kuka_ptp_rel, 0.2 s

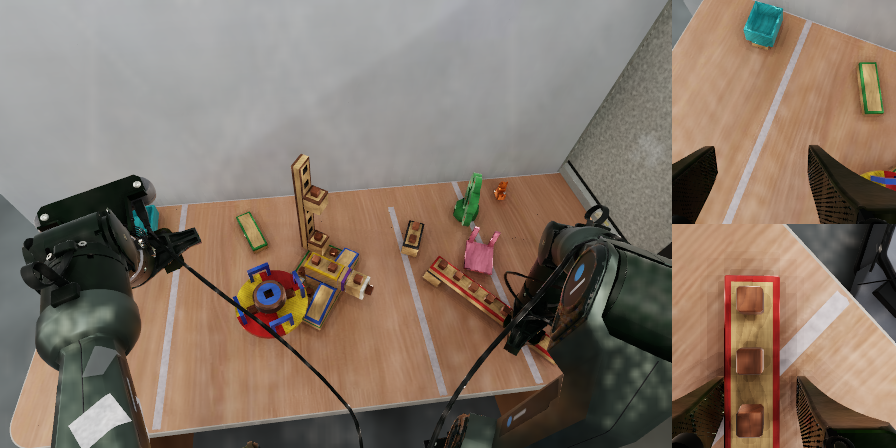R joints -35 97 -43 -9 45 108, 185 -307 20, -10 -7 -99, -70 71 2, 43. L joints 22 67 -51 0 48 -1, 265 268 199, 48 21 -85, 40 -92 0, 58. Camera -31 33 657, 59 -6 -80, -10 -100 0

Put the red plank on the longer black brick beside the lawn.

R: PTP_REL {A1 -0.12, A2 -0.10, A3 0.07, A4 0.18, A5 -0.05, A6 -0.28}
R: GRIP(0.0)
L: GRIP(59.6)
